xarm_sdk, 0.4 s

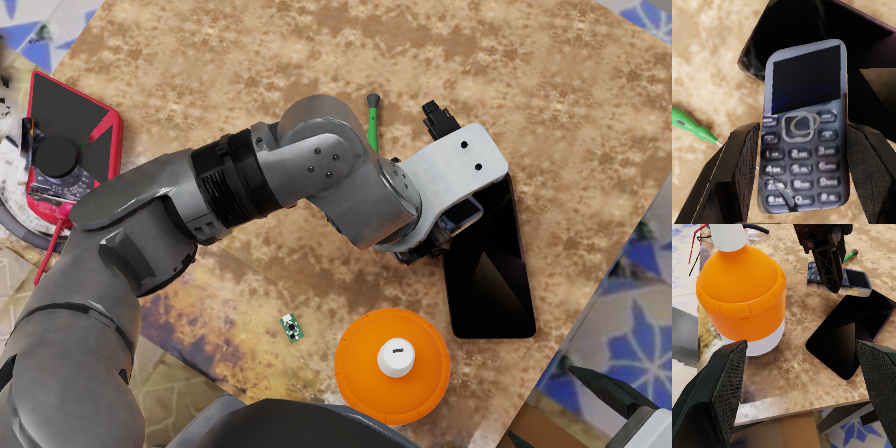R 203 -80 143, 15 89 -43, 98 -18 -2, 60. L 300 77 55, 35 -16 -92, -41 -91 0, 45. Camera 83 22 754, 23 16 -96, 58 -81 0
right.set_servo_cartesian([202.9, -80.4, 143.4, -178.0, -64.3, 78.1])
right.set_gripper_position(625)
left.set_servo_cartesian([299.7, 76.9, 55.0, 179.7, -22.8, -24.1])
left.set_gripper_position(462)

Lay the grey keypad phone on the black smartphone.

right.set_servo_cartesian([202.8, -80.3, 143.4, -178.0, -64.3, 78.1])
right.set_gripper_position(618)
left.set_servo_cartesian([314.9, 22.5, 36.3, 179.5, -22.5, -27.3])
left.set_gripper_position(0)
